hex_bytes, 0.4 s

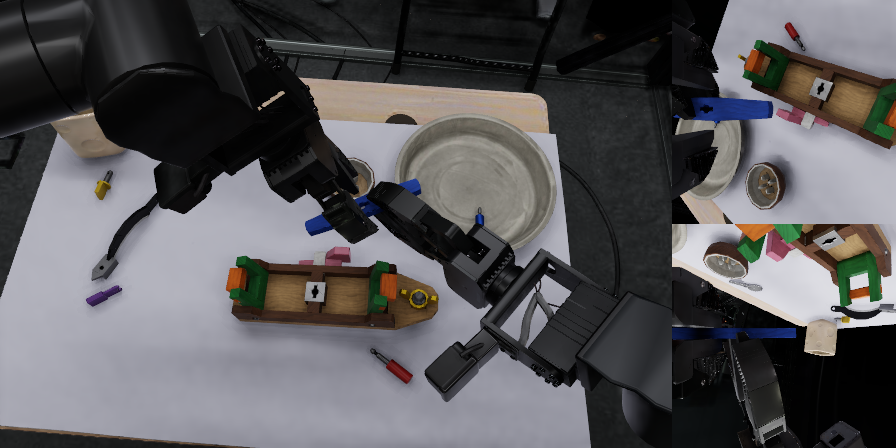R 54 566 282, -70 23 67, -25 -96 7, 11. L 26 565 278, 48 88 1, -27 14 95, 42. Camera 759, 0 91 41, 100 0 0

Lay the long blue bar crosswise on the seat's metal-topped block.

7FE806802800800800FFF7F58018068088037F3FFF
